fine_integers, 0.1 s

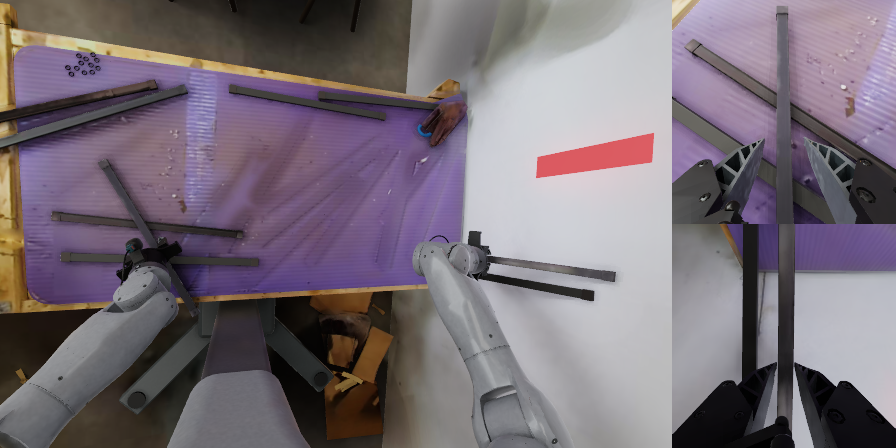R 223 -623 251, -2 -89 -46, 100 -3 0, 20. L 233 216 36, 37 21 -91, 50 -86 0, 46. Camera 308 4 967, -1 -28 -96, 3 -96 28
22259,-62329,25108,15731,15310,-9622,2047,23276,21567,3625,-28596,-7695,-6353,4600

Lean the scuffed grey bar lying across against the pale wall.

22315,-62737,24837,15771,15292,-9615,1618,23387,21578,3159,-28572,-7673,-6365,4582
